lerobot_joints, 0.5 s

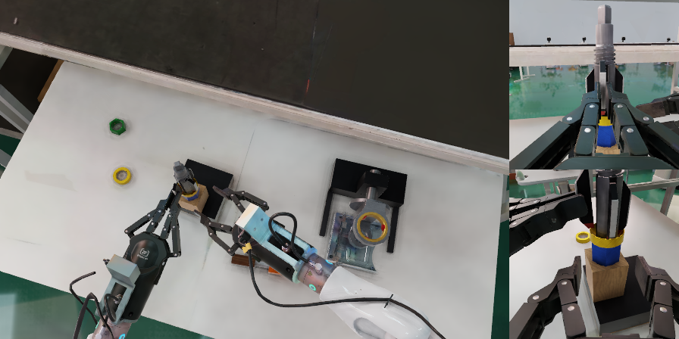R joints 51 -63 -65 71 -31 -22 -27, 436 142 135, 41 87 -27, 91 -42 1, 56. L joints -14 70 44 -35 -35 84 96, 424 200 180, 95 -22 21, -22 -98 -1, 6. Camera 232 5 931, 34 7 -94, 20 -98 0
{"right_j1.pos": 51.0, "right_j2.pos": -63.2, "right_j3.pos": -65.4, "right_j4.pos": 70.9, "right_j5.pos": -31.2, "right_j6.pos": -22.0, "right_j7.pos": -27.1, "right_grip.pos": 59, "left_j1.pos": -13.9, "left_j2.pos": 70.3, "left_j3.pos": 44.1, "left_j4.pos": -35.3, "left_j5.pos": -35.1, "left_j6.pos": 84.3, "left_j7.pos": 96.0, "left_grip.pos": 6}

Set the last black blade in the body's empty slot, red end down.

{"right_j1.pos": 51.0, "right_j2.pos": -63.2, "right_j3.pos": -65.4, "right_j4.pos": 70.9, "right_j5.pos": -31.2, "right_j6.pos": -22.0, "right_j7.pos": -27.1, "right_grip.pos": 59, "left_j1.pos": -14.4, "left_j2.pos": 70.6, "left_j3.pos": 44.4, "left_j4.pos": -34.0, "left_j5.pos": -34.8, "left_j6.pos": 85.0, "left_j7.pos": 95.2, "left_grip.pos": 0}
